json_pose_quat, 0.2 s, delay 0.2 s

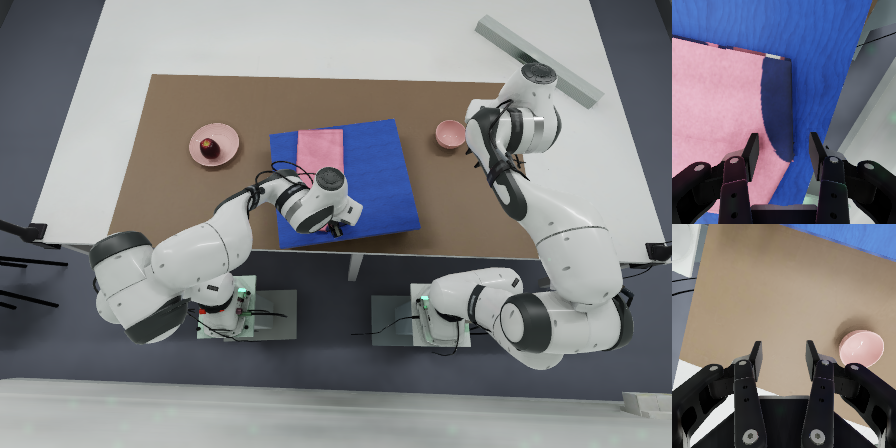R 385 -415 301, 1 0 -100, 90 43 0, 47. L 215 10 123, -1 1 -100, -92 -38 0, 49. Camera -146 -24 1179, 33 2 -94, 4 -100 0
{"right": {"position": [0.385, -0.415, 0.301], "rotation": [0.003, 0.533, 0.846, 0.001], "gripper": 0.047}, "left": {"position": [0.215, 0.010, 0.123], "rotation": [0.001, -0.831, 0.556, 0.004], "gripper": 0.049}}

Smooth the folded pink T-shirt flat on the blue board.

{"left": {"position": [0.214, 0.010, 0.111], "rotation": [0.000, -0.825, 0.565, 0.002], "gripper": 0.007}}
